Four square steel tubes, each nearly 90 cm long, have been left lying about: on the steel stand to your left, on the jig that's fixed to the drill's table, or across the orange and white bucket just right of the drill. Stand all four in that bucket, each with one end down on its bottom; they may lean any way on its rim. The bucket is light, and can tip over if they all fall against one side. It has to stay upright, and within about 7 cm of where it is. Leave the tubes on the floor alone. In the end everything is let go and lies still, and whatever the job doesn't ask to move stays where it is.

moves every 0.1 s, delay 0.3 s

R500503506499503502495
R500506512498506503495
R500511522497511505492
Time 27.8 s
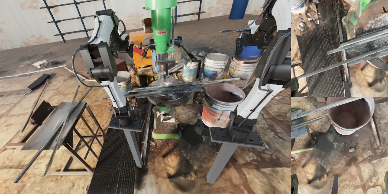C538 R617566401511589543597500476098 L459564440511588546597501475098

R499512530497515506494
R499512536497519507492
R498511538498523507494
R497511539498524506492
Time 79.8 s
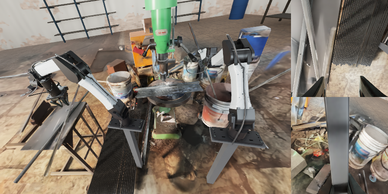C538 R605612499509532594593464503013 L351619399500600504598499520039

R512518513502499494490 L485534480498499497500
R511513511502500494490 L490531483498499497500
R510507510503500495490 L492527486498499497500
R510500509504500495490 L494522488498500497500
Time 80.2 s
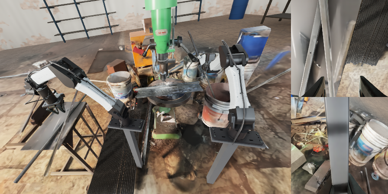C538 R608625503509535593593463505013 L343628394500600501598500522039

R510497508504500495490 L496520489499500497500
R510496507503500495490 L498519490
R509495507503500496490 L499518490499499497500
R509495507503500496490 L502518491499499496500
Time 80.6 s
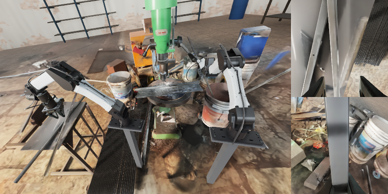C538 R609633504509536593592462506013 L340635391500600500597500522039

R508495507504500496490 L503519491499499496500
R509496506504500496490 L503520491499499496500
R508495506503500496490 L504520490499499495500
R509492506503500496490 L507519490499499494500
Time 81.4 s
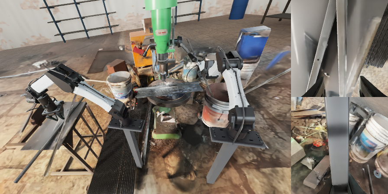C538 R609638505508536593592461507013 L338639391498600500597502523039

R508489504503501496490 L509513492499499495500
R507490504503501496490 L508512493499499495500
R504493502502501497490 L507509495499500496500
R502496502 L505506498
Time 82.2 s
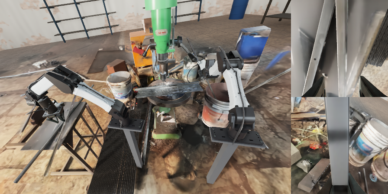C538 R611635507509533594590458506013 L338642389501600499597500523039

hold
L500509500500500500492
L500517500500500500492
R502512500 L501525500
R504523500499500499490 L499528500
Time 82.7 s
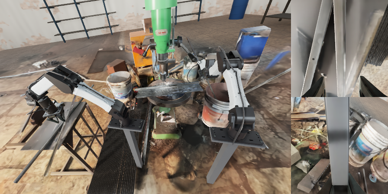C538 R611635507509533594590458506013 L339642389501600499597499523037

R505534499 L499524500
R506540497496500498490 L499520500
R507535497497500498490 L498514500
R506527498 L498511500
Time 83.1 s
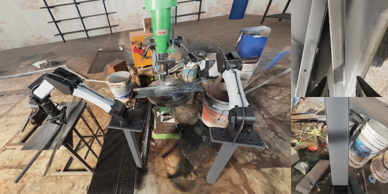C538 R612638508510531594590457505013 L339650388503600499597498523031

R505517500 L498509500
R503512501500499499490 L498509500
R502508501 L498509500
R501507500 L498510500
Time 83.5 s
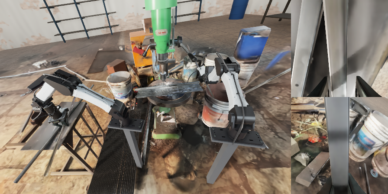C538 R614650506511535593590456506013 L340655388503600499597497523031

R499507499 L498512500
R498506498 L499513500
R498506498 L500513500500500500469
R498506498 L501512500500500499469
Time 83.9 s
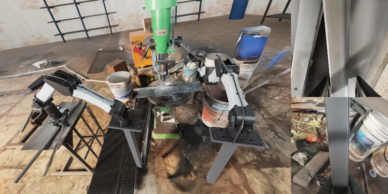C538 R615652507512534593589455505013 L339656388502600499597498523031

R498506498499498500526 L505511500500500498488
R498506498499498500526 L505511500500499498488
R498507498498499501520 L505510500500499498488
R498512495496499502500 L505509500
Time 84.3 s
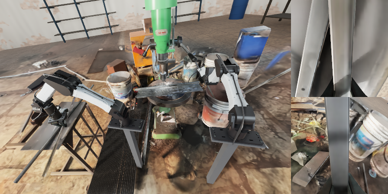C538 R615652507512534593589454505016 L338656388500600499597500523013

R496509494497499502500 L505509500
R495504493497499502500 L505508500
R491495489497500502500 L505503500
R487486485497500502500 L505497500
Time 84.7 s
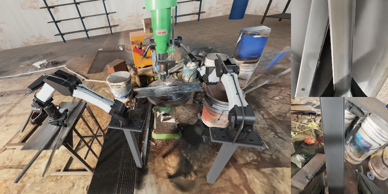C538 R615650508512532594588453505038 L338656388500600499597500523013

R484470484 L503480500
R482452488 L503464500
R483457494503500501500 L497465501
R487472497 L486468503501500507490
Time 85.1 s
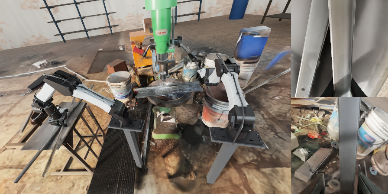C538 R614653503511537592589454507038 L338656388501600498597499523013

R492490496 L481470504502500509490
R495498494 L482471504502500509490
R495497494 L481471504503500509490
R495497495 L482472505503500509490
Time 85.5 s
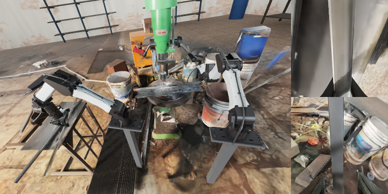C538 R611642503510533594588453507038 L343654387509600497597492523013

R495494497 L483473505503500508490
R496489500 L487477505503500507490
R498490501 L491483505503500505490
R500495500 L496492504502500502490
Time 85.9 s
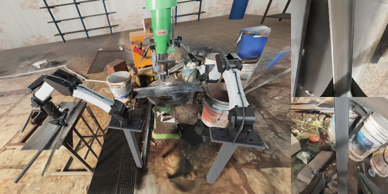C538 R611644501511536593589454507038 L341652387507600496597494523013

L499500503
R500504499 L502503502
R500503500 L502504502
R500502500 L502503501
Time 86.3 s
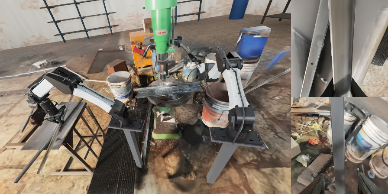C538 R610641502511534593589455506038 L338646388501600498597500523013

R500502500 L502503501
R500502500 L502503500
R500502500 L502503500
L501503500
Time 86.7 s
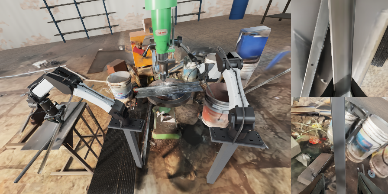C538 R610641502511534593589455506038 L338646388501600498597499523013

L501503500
L501503500
L501503500
L501503500
R499498499 L501497501
R498494499 L502491502501500500490
R497487498500499501500 L503481504
R496478497 L503471507502500502490
R494467497502499502500 L505457513504500503490
R493459497503499503500 L504446518505500506490
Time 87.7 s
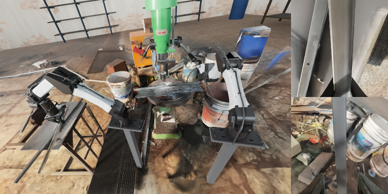C538 R610642501511536593589455507038 L340646388504600498597497523013

R490455495502499503500 L508437527508501508490
R489454493502498504500 L514434535509501508490
R489451491502498504500 L524438541511502506490
R488449489503498504500 L531444543511502504490
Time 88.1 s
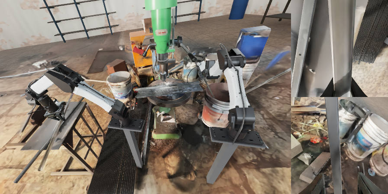C538 R609635500511537592590456507038 L344637389506600500597494523013

R487447488503497505500 L537454541512501502490
R485448487503497505500 L539461538511501501490
R485449485503497505500 L538468534511500500490
R485450484502497505500 L535472531510500500490
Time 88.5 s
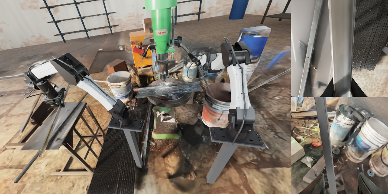C538 R607621496509537592591459508038 L349617401498599510598500519013

R485451482502497505500 L535474529510500499490
R485451482503497505500 L535476528509500499490
R485453481503497505500 L534477527509500499490
R485457481503497505500 L534477527509500499490
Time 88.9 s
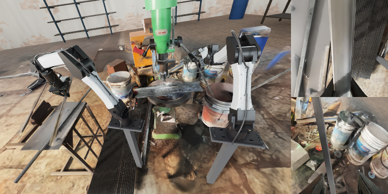C538 R603605492507537593592462509038 L359606411496598520599501516013

R488470486502497504500 L527484520507500499490
R488471485502497504500 L527485519508500499490
R487471483501497505500 L529485520508500498490
R488474486502497504500 L524488517507500498490
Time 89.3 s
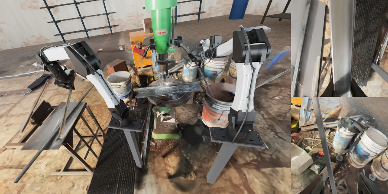C538 R600590486504535594593465509038 L368598418495596528599501515013

R487467484504497504500 L526485520508501499490
R486468481502497504500 L529484521508501500490
R487475484501497504500 L525487518507500499490
R486470484503497504500 L526484519508501500490
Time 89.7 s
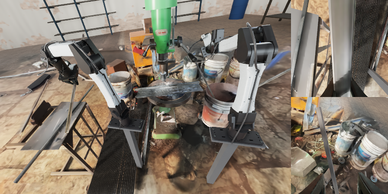C538 R597581481502534594594467509038 L374593423495594534599501514013

R486469481503497504500 L527484520509500500490
R488473485503497504500 L524488517507500499490
R486469482504497504500 L526486518508501499490
R484470480502497504500 L528485519509501499490
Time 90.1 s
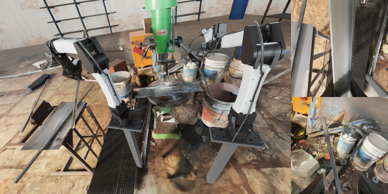C538 R594572476500533594595470511038 L381587428494592539599501512013

R486475484502497503500 L524489516508501499490
R485469483504498503500 L527486517509501499490
R484466480504498504500 L529485518509501499490
R486470484504498504500 L525489515507501498490
